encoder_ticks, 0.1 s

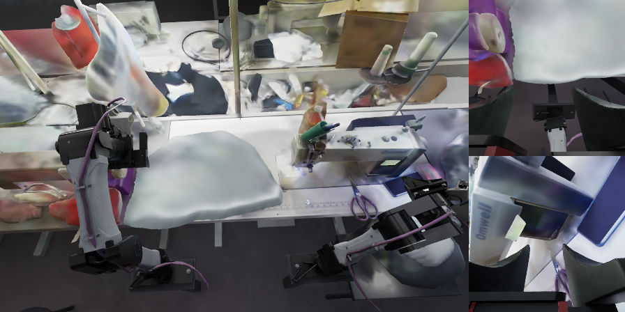R joints -76 105 62 1 -63 19, 245 -624 131, 94 -12 -31, -33 -51 -80, 51. L joints 11 86 111 -87 6 10, 275 325 313, 49 -1 -87, -1 -100 1, 87. Camera -108 10 932, 54 0 -84, -4 -100 -3
1178,3248,2756,2063,1334,2261,51,2179,3021,3314,1053,2118,2166,87

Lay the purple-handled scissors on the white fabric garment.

1169,3162,2685,1972,1342,2003,45,2179,3021,3314,1053,2118,2166,87
